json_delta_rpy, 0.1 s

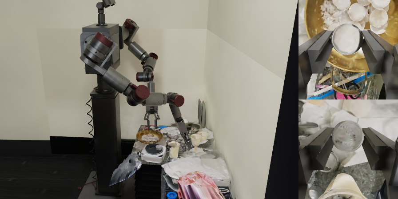R 506 -189 74, 34 10 -94, 30 -95 1, 35. L 260 5 98, 4 -22 -98, -98 -21 0, 36. Camera 416 -1780 955, -9 93 -34, 100 10 0

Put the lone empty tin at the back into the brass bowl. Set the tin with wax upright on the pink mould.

{"right": {"position": {"x": -0.3, "y": 0.0, "z": 0.0}, "rotation": {"roll": -0.1, "pitch": -0.1, "yaw": 0.3}, "grip": 0.37}, "left": {"position": {"x": 4.5, "y": 0.7, "z": 1.3}, "rotation": {"roll": -0.1, "pitch": -1.0, "yaw": -0.4}, "grip": 0.37}}
